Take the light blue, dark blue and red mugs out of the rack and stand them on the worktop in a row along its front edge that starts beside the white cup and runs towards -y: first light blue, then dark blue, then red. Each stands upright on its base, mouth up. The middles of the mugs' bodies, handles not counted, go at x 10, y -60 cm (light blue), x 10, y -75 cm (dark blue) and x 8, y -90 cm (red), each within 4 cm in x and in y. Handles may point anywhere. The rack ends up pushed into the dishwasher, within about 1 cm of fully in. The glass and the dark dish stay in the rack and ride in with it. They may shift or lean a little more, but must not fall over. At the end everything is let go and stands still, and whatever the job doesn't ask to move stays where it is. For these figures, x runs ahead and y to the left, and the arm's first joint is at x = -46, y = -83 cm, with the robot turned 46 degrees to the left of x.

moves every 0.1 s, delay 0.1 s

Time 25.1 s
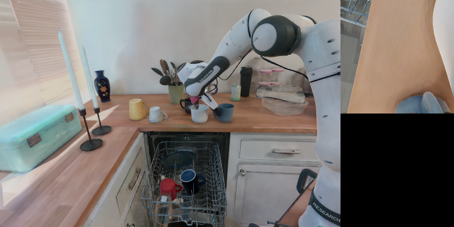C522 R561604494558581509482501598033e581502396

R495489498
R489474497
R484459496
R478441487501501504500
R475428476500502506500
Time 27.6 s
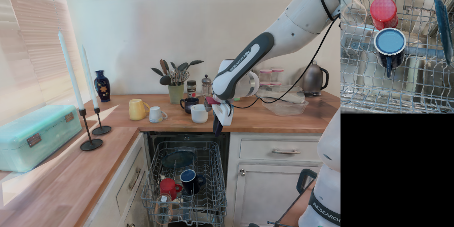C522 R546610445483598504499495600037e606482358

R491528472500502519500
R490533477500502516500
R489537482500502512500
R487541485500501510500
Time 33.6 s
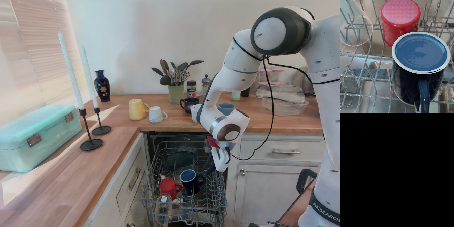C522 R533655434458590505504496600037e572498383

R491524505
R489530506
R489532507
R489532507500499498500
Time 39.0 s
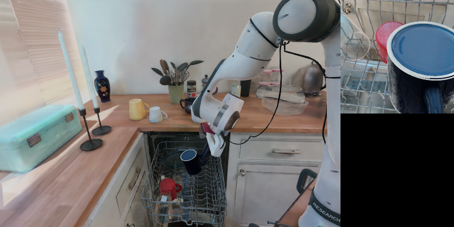C522 R530637439460592505502496600011e583490375

R525446492499500492490
R531436494499500487490
R540426496499500481490e577480448
R535436495499501485490e566485454
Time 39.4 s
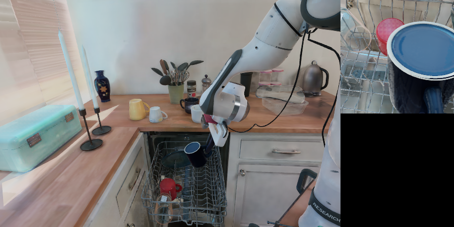C522 R535626439469595504501496600011e594485368

R547428499500502480490e563488448
R558425503501502476490
R546442503502502482490
R544444507502502481490
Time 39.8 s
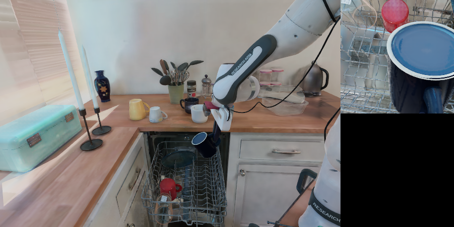C522 R545609439487599501499499600011e608482358

R548449511502501477490
R556448515502501472490
R561448522502501470490
R564450526503502470490
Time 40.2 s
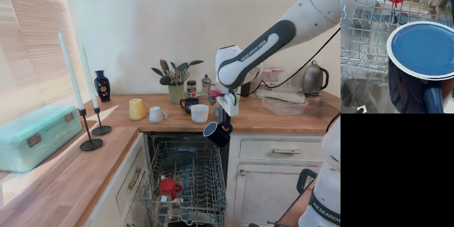C522 R559596441508600501497500600011e614481350

R561457527503502472490
R556465527503502473490
R549472525503502476490
R547478528503502475490
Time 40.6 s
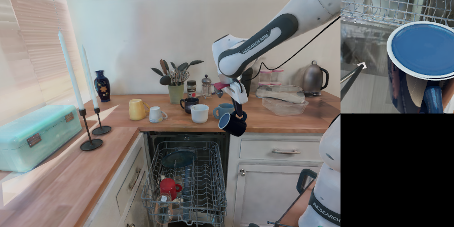C522 R575585446531595501496500600011e613481350

R547480531503502475490
R544482532503502476490
R543483536503502475490
R543483539503502475490
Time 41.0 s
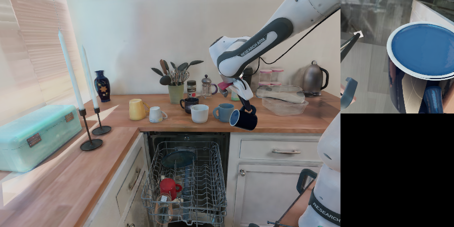C522 R586581452549587501496501600011e610481354

R541484538503502476490
R539486542503502476490
R538487545503502477490
R537487548503501477490
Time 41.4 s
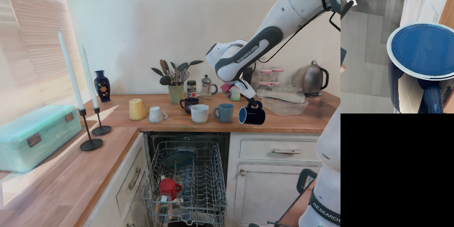C522 R597580461564577502496502600011e605482362

R529487539503502482490
R528490540503502484490
R529490543503502486490
R533490548503501486490
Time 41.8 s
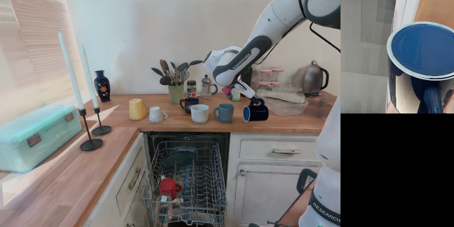C522 R603581471574568502496502600011e600485371

R533496547503501488490
R530500543502501490490
R525503538502500492490
R519500530502499493490
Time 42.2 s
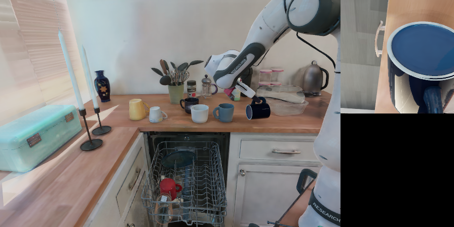C522 R610583481578563500498502600011e597488380

R516500523502498496490
R514499518502498497490
R514499515502498498490
R514498513502498498490
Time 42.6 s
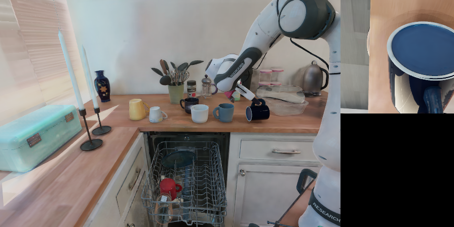C522 R612587485578563501498502600011e595490384

R513496512
R513497510501499498490
R513499509
R512498508
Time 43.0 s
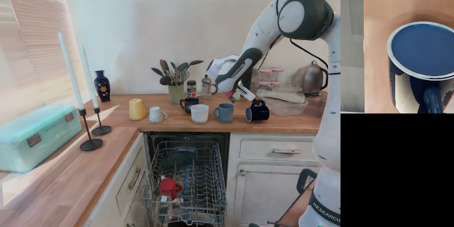C522 R612589486577564501498501600011e595491385

R512499507501499498490
R511500507501499499490
R511499506
R511497505
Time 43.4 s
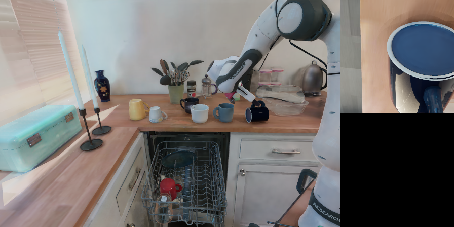C522 R613590487576565502497501600011e595491385

R511497504
R511497504
R511497504
R511497504
R511497504
R511497504
R509497504
R506497503
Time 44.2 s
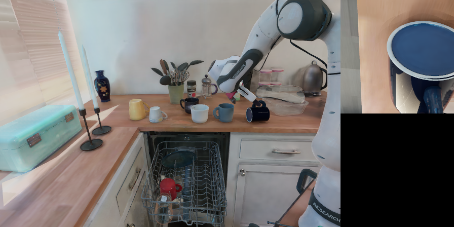C522 R614590487576565501498500600011e596491386

R502497501
R499497501
R498497500
R498497500
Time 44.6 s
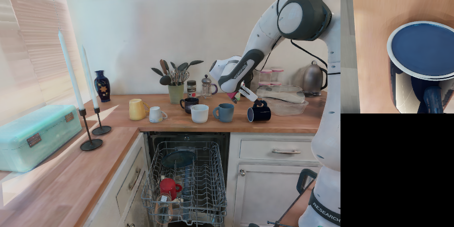C522 R616590488576565502498500600011e596491386

R498497500
R498497500
R498497500
R498497500
R497497500
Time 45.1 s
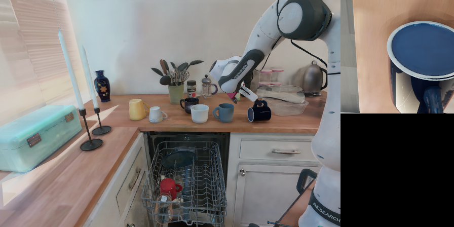C522 R616590488577564502497500600011e596491386

R497497499
R498498499
R499498499
R499498499
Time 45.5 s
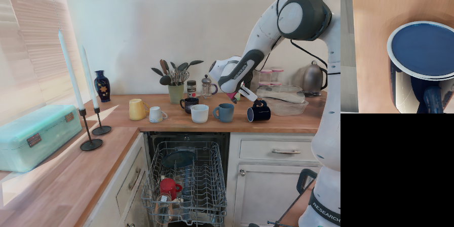C522 R616590488577564503496500600011e596491386

R499498499
R499498499500500499514
R500498499500500499512
R500498498500501499508
R500499497
R500499497
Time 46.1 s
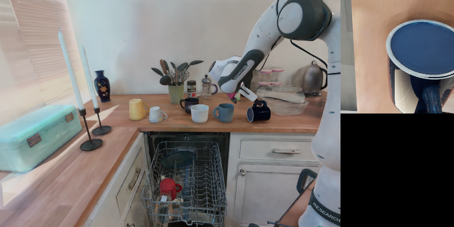C522 R616590489577563503496500600022e596491385

R500499497
R499501497499501509500
R499502498499501518500
R499503498498501530500
R501502497498502538500
R503500495499502541500
R502500494500501542500
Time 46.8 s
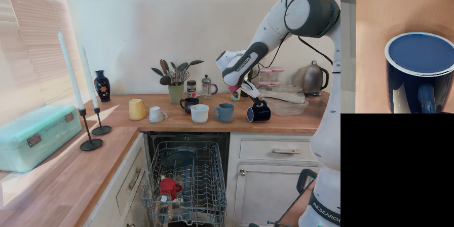C522 R615590490559580501496501600022e600489382

R499501494500501542500
R496502494500501542500
R496502496500501541500
R496502499501502541500
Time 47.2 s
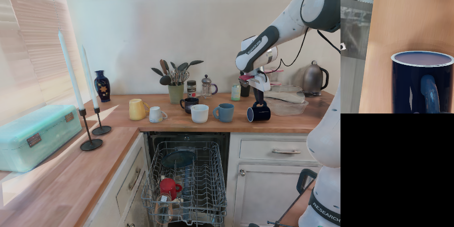C522 R616589488521598498496503600022e607486376

R497501501501502540500
R498500503501503540500
R499500503500503540500
R499500506500503540500
